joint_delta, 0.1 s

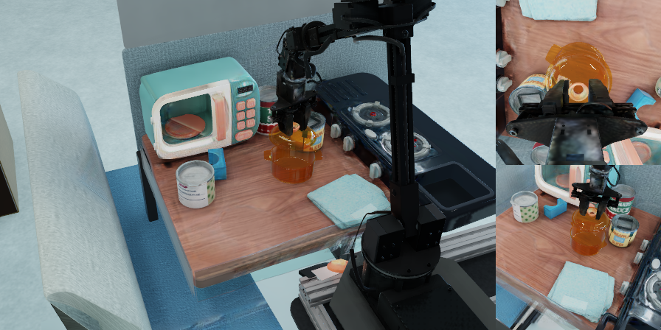R joints -1 19 10 1 58 -18, 353 -6 105, 0 -1 -100, -26 97 -1, 23. Camera -377 343 656, 73 -26 -63, -34 -94 0

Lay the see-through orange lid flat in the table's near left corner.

R529475536499487529477
